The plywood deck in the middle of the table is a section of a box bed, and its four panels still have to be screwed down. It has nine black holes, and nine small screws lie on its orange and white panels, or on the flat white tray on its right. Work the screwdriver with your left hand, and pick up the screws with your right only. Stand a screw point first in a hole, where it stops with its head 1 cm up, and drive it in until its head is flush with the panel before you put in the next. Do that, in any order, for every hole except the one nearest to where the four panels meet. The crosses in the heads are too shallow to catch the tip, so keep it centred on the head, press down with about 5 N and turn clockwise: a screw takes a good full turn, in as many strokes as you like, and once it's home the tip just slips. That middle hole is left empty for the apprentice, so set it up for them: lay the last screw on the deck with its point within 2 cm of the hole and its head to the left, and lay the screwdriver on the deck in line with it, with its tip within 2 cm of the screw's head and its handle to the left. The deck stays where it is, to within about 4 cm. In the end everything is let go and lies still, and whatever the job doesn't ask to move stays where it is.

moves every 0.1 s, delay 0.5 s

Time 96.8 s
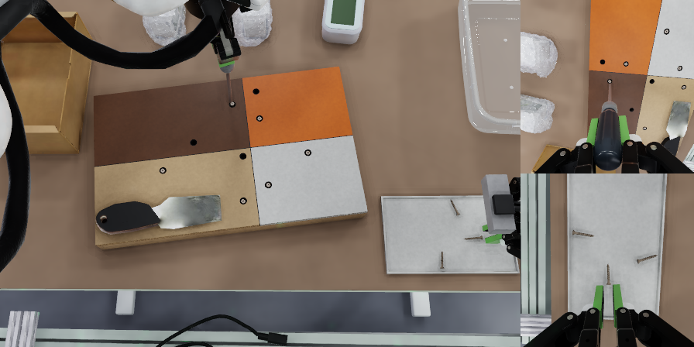C570 R584708296464593499496499600014e615581198 L480667355500600499537499407027e416594254

R499498503500499504500e490499514 L501500497500454499490
R496495502 L501500498500474500490
R497495500 L500500498500495500490
R498496500
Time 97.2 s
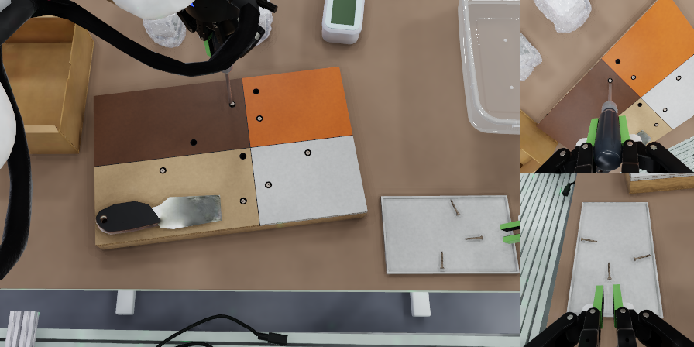C570 R589707296425567497496500600014e621581209 L480667354500600500589500453027e417594253

R497497500
R498498501
R499498500
hold
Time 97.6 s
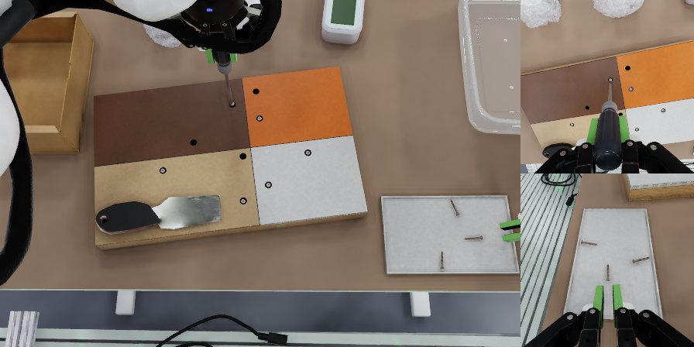C570 R589707297422562496495501600014e618581217 L481667353500600500600500501027e417594252

hold
hold
hold
hold
